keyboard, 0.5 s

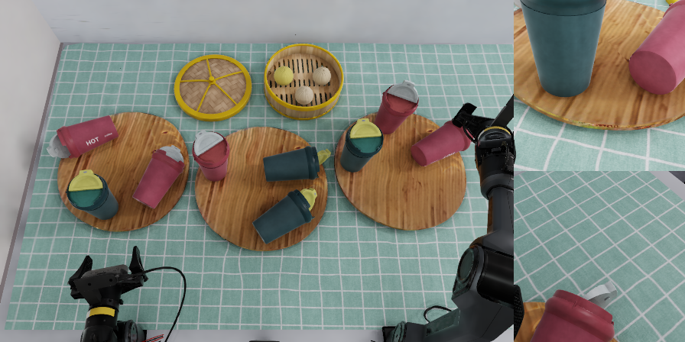R 516 775 446, 47 59 65, 81 1 -59, 99. L -328 865 164, -14 40 91, 98 -7 18, 100. Camera 969, -1 92 39, 100 1 0

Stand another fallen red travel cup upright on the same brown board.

R> a10 f35 s16 k10 e9 j15
